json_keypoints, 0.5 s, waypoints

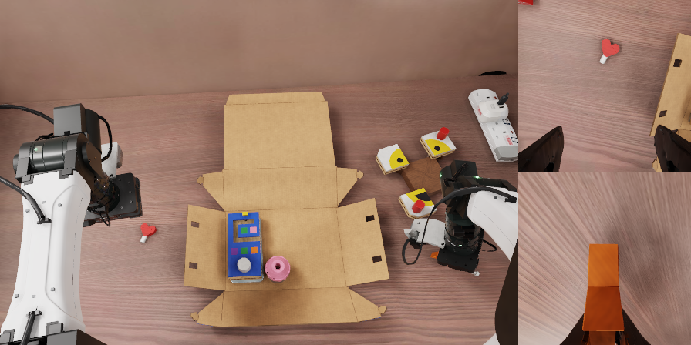R 253 -348 49, -17 -28 -94, 88 -48 -2, 11. L 327 298 213, 16 3 -99, 15 -99 0, 60. Camera 10 55 898, 49 -1 -87, -4 -100 -1
{"right": {"points": [274.4, -313.9, 161.8, 239.8, -340.2, 48.9, 267.1, -355.2, 48.3]}, "left": {"points": [307.7, 294.6, 331.7, 332.6, 258.2, 213.1, 320.9, 337.7, 213.4]}}

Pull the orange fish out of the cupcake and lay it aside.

{"right": {"points": [276.0, -318.6, 132.7, 244.6, -351.8, 21.3, 262.2, -361.3, 20.9]}, "left": {"points": [307.8, 294.6, 331.7, 332.6, 258.2, 213.1, 320.8, 337.7, 213.5]}}
